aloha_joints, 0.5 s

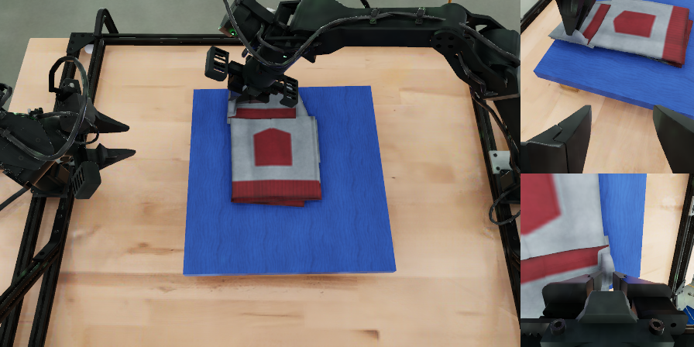R joints -16 131 113 -40 -9 77, 140 92 116, 1 52 -86, 1 86 52, 10. L joints -30 38 41 -56 -38 -38, -2 256 208, 29 -71 -64, -94 -35 -3, 39. Camera -309 22 801, 39 2 -92, 2 -100 -2
[-0.526, 0.669, 0.712, -0.975, -0.666, -0.662, 0.49, -0.283, 2.290, 1.965, -0.702, -0.155, 1.345, 0.13]

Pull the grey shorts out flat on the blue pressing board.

[-0.526, 0.669, 0.712, -0.975, -0.666, -0.662, 0.50, -0.249, 2.306, 2.013, -0.666, -0.179, 1.341, 0.00]
